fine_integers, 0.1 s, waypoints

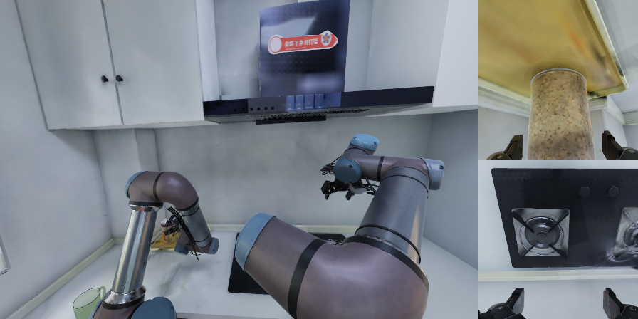R 377 -371 413, 49 1 -87, 2 100 2, 88. L 574 560 116, 49 73 -47, -83 55 -1, 88. Camera -336 6 731, 98 9 -17, 9 -100 -5
37694,-37051,41333,367,26334,192,8758,57356,56036,11602,-10033,18641,5950,8760

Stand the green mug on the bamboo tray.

37694,-37049,41334,367,26334,192,8760,56214,54740,16129,-9919,18668,5883,8760
